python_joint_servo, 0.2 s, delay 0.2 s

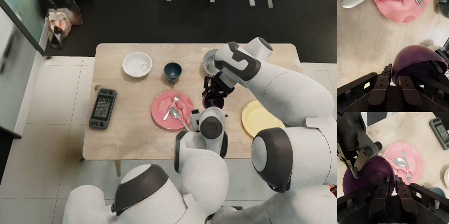R joints -5 17 5 -119 31 121 150, 536 -161 199, -16 47 -87, 61 74 29, 9. L joints -89 32 35 -126 -56 183 -152, 467 -201 169, 52 -25 -82, 85 26 46, 8. Camera 80 24 1094, 38 -1 -92, 1 -100 2
right.servo_j([-0.093, 0.292, 0.086, -2.079, 0.549, 2.109, 2.619])
right.gripper.move(0.009)
left.servo_j([-1.553, 0.555, 0.616, -2.197, -0.986, 3.193, -2.652])
left.gripper.move(0.008)

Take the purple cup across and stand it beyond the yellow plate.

right.servo_j([-0.085, 0.281, 0.088, -2.084, 0.523, 2.119, 2.657])
right.gripper.move(0.000)
left.servo_j([-1.553, 0.555, 0.610, -2.189, -0.985, 3.196, -2.651])
left.gripper.move(0.000)
